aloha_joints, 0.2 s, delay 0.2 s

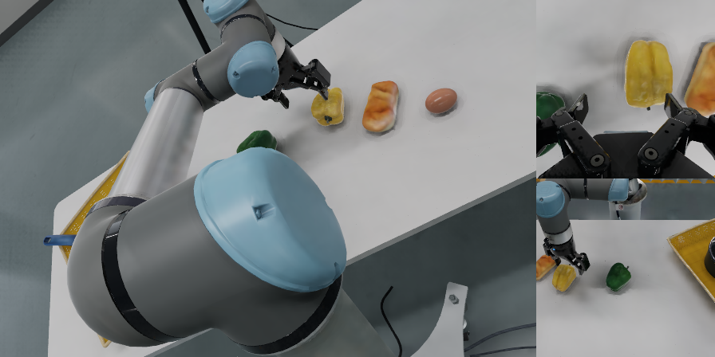R joints 117 -113 -89 -67 90 22, 623 172 89, 0 0 -100, 10 -99 0, 88. Camera 150 -250 760, 34 54 -77, 22 -84 -50
[2.048, -1.971, -1.553, -1.174, 1.567, 0.375, 0.99]

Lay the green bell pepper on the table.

[2.299, -1.922, -1.618, -1.157, 1.562, 0.628, 1.00]
